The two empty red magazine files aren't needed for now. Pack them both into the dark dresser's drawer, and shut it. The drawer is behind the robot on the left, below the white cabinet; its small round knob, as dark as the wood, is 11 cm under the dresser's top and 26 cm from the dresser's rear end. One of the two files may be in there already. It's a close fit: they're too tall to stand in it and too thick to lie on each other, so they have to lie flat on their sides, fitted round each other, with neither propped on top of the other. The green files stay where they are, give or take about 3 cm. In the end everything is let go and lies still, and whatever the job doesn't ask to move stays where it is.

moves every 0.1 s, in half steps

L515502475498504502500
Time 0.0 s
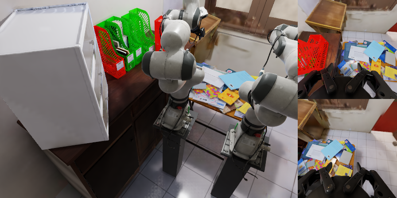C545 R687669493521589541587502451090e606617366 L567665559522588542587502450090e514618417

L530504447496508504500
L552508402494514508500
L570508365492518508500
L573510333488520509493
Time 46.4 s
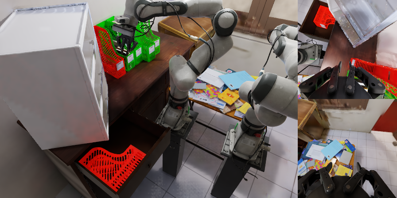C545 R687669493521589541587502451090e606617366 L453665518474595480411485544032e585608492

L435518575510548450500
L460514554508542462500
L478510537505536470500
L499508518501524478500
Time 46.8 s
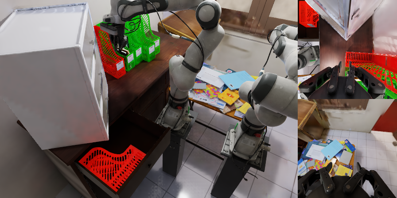C545 R687669493521589541587502451090e606617366 L444666527484598491421493561032e566596490

L514508505497512484500
L520508495495504488500
L525510487492500490500
L525512485492498490500
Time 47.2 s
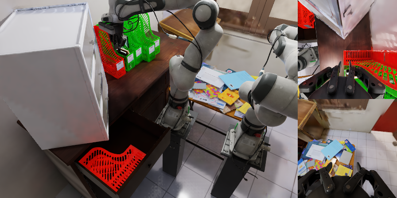C545 R687669493521589541587502451090e606617366 L443665530487599493426495567032e563595489

L523512483492496490500
L517510485494496492500
L509506488494496496500
L502504490
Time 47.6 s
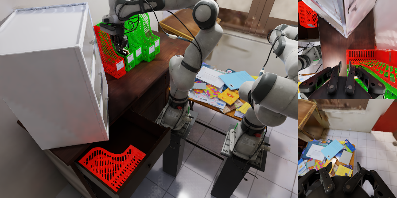C545 R687669493521589541587502451090e606617366 L446666529491599491425499566032e563595489

L498502492
L496500494
L496500494
L496500496
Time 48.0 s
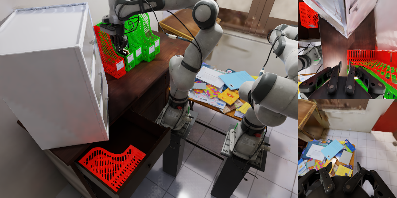C545 R687669493521589541587502451090e606617366 L446667528491599490425500566032e563595489

hold
hold
hold
hold
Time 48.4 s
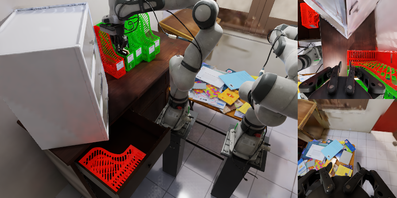C545 R687669493521589541587502451090e606617366 L445667528491599489424500565032e562595489

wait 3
L496528500
L492554500
L490576498
L486590497
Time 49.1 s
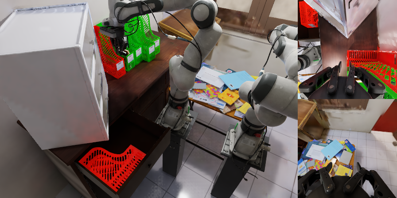C545 R687669493521589541587502451090e606617366 L445672528492599489424501565032e561594489

L486586495
L488576493
L490566492
L490560492
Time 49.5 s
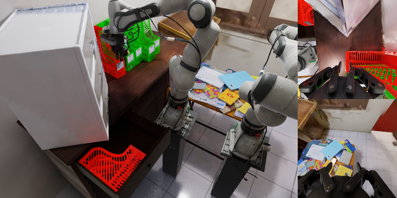C545 R687669493521589541587502451090e606617366 L444683527493599489424502565032e558593489

L490560492
L490560492
L492546492502498504489
L492530494502498504489
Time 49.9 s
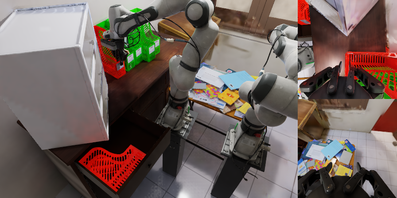C545 R687669493521589541587502451090e606617366 L444690527493599489424502565025e556593489

L492516494502500506491
L494508496502500506500
L496508496502500506500
L496508496
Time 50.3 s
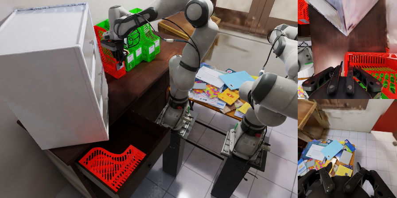C545 R687669493521589541587502451090e606617366 L443691527493599490424501565021e555593489

L498506496
L500504496
hold
L504496498
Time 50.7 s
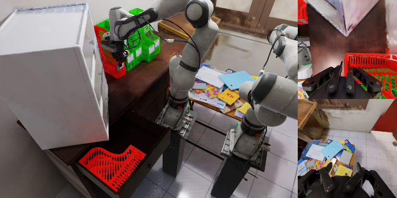C545 R687669493521589541587502451090e606617366 L442692526491599490424500565021e555593489

L504496500500500502480
L504496502500500500480
L504498502500500500483
L502500504500500498494
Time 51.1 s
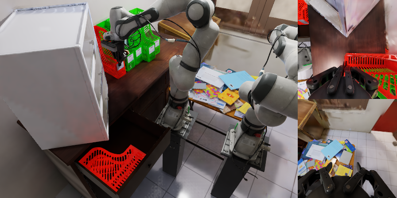C545 R687669493521589541587502451090e606617366 L442691526490599489424499565004e557593489

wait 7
L521490489502496500497
L541478474506492504497
L566472457506484504497
L587466444504476506497
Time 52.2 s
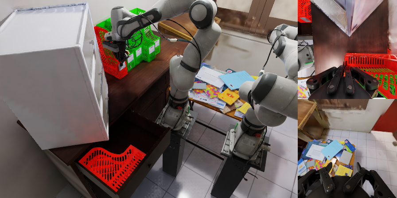C545 R687669493521589541587502451090e606617366 L446691524492599491422499563004e559593488

L601470440502466508497
L607476443502460508497
L604484449502452508497
L596488454502448510497
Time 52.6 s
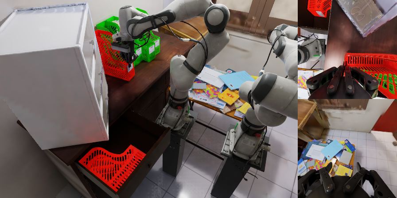C545 R687669493521589541587502451090e606617366 L462688516494599488411500545004e577601487

L580496465502450510497
L565502477504454510497e588564496
L545512486504464508497e562550499
L530522493502474508497
